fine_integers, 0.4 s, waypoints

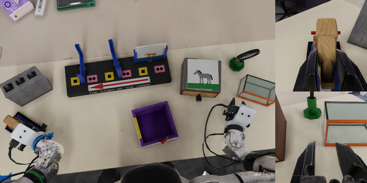R 259 -348 46, 85 -40 -34, -42 -91 -1, 28. L 248 382 61, 57 72 -40, 79 -61 1, 21. Camera 70 17 958, 28 -3 -96, -11 -99 0
25950,-34798,4630,23304,-5239,16415,2770,24806,38248,6102,-20529,-10183,-13574,2079

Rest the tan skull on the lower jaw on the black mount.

25611,-35114,4476,23259,-5221,16271,2728,24452,38365,5807,-20584,-9987,-13423,0
